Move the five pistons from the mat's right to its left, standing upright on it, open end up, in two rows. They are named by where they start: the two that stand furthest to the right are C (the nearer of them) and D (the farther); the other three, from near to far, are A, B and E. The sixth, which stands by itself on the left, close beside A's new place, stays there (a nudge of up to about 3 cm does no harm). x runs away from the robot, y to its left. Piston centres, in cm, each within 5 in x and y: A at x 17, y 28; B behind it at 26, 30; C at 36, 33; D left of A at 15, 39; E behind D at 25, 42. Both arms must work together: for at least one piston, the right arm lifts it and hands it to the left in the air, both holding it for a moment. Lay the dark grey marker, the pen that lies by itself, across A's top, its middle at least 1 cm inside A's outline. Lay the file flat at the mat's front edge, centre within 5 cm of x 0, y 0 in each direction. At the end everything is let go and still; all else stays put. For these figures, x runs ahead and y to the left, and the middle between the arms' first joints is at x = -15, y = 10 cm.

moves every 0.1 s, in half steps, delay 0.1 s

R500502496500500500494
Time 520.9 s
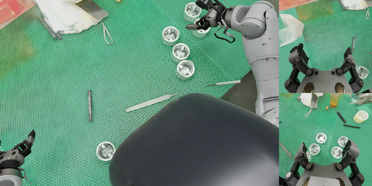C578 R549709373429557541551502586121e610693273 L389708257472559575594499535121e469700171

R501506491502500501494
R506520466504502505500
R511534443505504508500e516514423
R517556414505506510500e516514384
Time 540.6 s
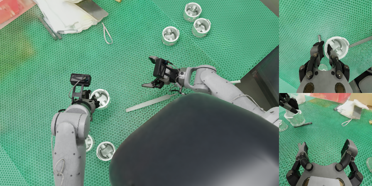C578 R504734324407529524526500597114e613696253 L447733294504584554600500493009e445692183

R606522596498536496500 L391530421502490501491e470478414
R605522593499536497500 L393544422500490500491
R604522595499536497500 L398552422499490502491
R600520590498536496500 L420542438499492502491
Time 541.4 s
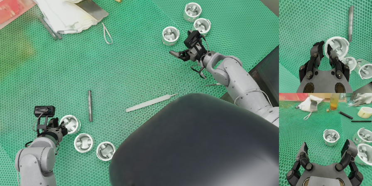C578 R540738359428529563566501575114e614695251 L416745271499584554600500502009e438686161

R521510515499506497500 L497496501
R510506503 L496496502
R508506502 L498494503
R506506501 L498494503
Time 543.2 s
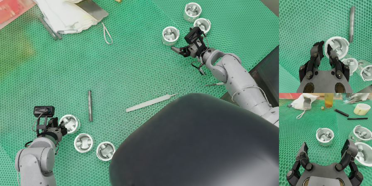C578 R540743365431531566569500572114e610697256 L415747272499584555600500502009e439686161

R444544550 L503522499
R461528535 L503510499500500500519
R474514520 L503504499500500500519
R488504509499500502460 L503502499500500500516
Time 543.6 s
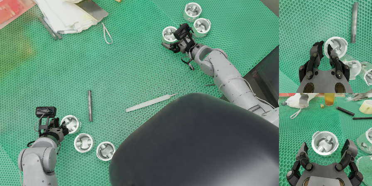C578 R532751373431531566569500572114e601700265 L416750272499584555600500502018e439687162

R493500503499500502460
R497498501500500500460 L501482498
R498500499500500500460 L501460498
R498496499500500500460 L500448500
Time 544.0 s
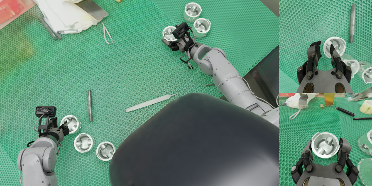C578 R531751374431531566569500572083e600700266 L416747272499584555600499502027e439687161

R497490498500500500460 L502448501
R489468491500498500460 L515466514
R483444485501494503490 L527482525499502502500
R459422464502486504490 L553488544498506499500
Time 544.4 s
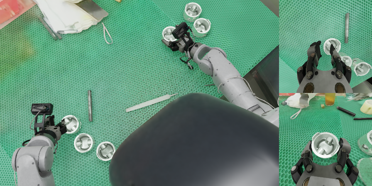C578 R530748373431532565569500573083e601700265 L417739273499584555600500503027e438686162

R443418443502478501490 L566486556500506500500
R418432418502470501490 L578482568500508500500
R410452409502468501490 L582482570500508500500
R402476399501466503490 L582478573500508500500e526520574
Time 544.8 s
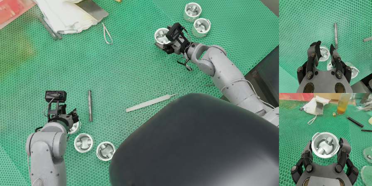C578 R518735361422532553556500583083e605699261 L430735285501584555600500499027e440689172

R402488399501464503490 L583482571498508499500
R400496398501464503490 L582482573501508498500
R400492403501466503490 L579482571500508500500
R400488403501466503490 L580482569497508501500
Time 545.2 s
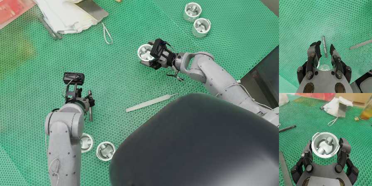C578 R500735341411532533534500594083e604699261 L446731299504583555600500494027e445692187

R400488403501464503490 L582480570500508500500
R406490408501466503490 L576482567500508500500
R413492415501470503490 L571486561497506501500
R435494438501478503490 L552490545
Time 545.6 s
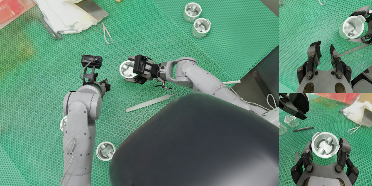C578 R482735322406532511511500599083e598701263 L461726313506584555599500489027e450691201

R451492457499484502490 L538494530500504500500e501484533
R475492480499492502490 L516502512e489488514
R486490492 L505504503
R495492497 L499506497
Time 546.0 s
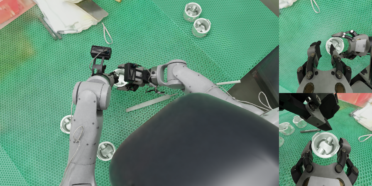C578 R475735315405532502502500600083e594702265 L468724319508583555599499487027e451688208

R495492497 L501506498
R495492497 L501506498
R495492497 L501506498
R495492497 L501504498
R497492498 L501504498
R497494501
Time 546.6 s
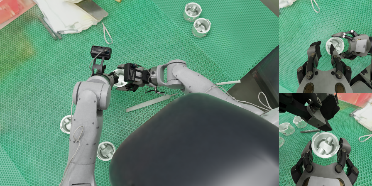C578 R475734314405532502502501600083e594702265 L468725319507583555599500487027e451688208

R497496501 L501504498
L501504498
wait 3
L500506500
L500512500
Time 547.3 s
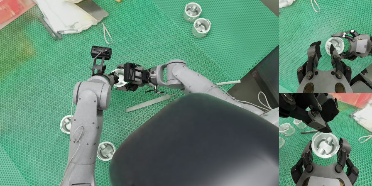C578 R474734314405531502502501600083e594702265 L468725319507584554599500487027e451688208

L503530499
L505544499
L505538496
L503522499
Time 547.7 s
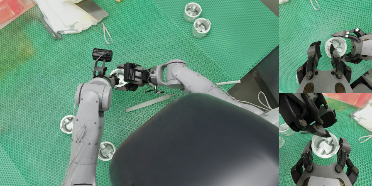C578 R474734314405531502502501600083e594702265 L468731319507584554599500487027e452689207

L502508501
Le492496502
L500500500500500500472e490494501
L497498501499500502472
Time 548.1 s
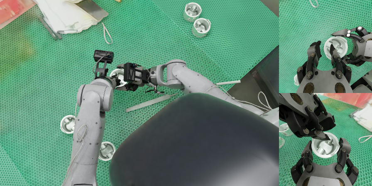C578 R474734314405531502502501600083e594702265 L469733318507584554599499487021e452689206

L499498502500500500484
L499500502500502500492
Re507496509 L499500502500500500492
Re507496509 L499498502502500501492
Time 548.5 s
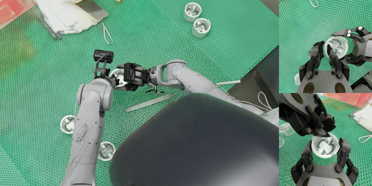C578 R474734314405531502502501600083e594702265 L468733318507584554599500487008e451689207

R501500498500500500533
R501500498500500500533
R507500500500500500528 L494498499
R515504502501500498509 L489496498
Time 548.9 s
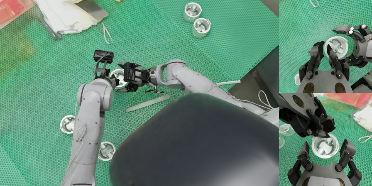C578 R474733314405530502502501600109e595701266 L468734318507584554599500487008e451689206

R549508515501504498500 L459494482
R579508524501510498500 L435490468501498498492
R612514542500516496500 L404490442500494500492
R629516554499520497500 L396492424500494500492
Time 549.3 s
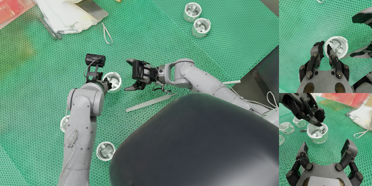C578 R484733318405529506506500600114e602699264 L459733313507584554599500487008e446689200

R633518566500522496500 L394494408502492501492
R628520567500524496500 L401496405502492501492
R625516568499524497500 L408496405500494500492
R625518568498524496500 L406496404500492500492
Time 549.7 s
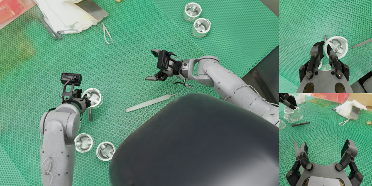C578 R508734331406529520521500598114e615694260 L439733295505584554600500491008e438688182

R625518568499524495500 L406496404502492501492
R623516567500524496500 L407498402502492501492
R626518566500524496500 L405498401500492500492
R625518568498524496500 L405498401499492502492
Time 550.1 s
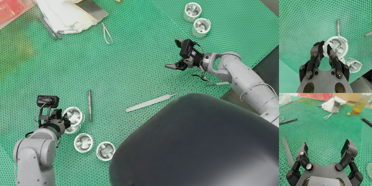C578 R531735345411529536538500593114e622689258 L421732275503584554600499496008e433682163

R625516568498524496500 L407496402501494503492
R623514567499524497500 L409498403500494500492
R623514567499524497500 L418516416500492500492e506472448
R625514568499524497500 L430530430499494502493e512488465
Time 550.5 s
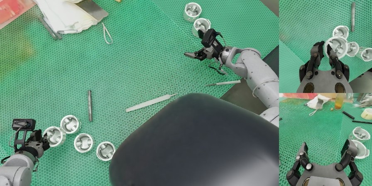C578 R555737358418529550552501585114e625686258 L403733256500584555600500500008e430673148

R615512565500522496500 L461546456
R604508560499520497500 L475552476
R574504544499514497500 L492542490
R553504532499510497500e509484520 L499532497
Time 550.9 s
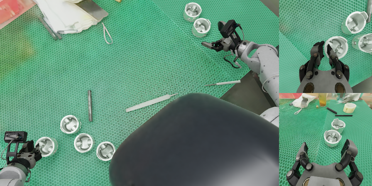C578 R575739370426530561564501577114e626685262 L395741248499584554600500502008e432672145

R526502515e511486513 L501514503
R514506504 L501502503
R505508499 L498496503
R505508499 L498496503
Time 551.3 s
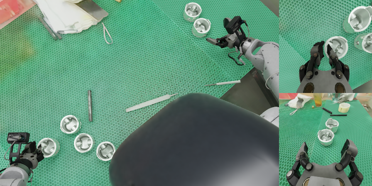C578 R580738373428530563566501575114e627683264 L395745248499584554600500502008e433674145

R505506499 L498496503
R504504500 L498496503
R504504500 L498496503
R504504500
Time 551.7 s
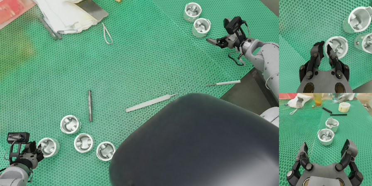C578 R580738373428530563566501575114e627683264 L395745248499584554600500502008e433674145

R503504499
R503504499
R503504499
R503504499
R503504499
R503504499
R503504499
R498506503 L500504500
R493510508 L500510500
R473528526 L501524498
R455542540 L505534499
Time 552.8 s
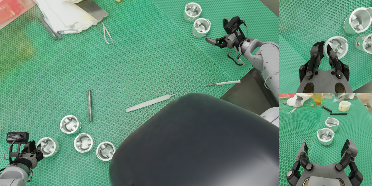C578 R579741374429531563566500575114e625684266 L395745248499584555600500502008e433674146

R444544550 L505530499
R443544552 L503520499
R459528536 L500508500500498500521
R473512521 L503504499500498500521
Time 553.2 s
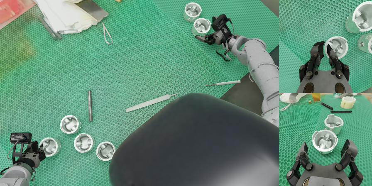C578 R570750382429531563566500575114e615688276 L395750248498584555600500502009e434676147

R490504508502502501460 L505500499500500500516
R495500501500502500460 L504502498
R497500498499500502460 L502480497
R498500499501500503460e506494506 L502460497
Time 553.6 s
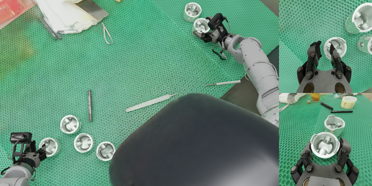C578 R568751384429531564567500574084e612689278 L395749249498583555600500503027e434676147

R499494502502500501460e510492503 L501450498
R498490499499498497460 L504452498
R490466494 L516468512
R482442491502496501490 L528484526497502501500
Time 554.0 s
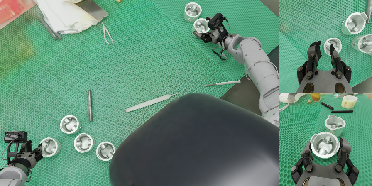C578 R567751384429532563567500574084e614688278 L395740249498583555600500503027e433673145

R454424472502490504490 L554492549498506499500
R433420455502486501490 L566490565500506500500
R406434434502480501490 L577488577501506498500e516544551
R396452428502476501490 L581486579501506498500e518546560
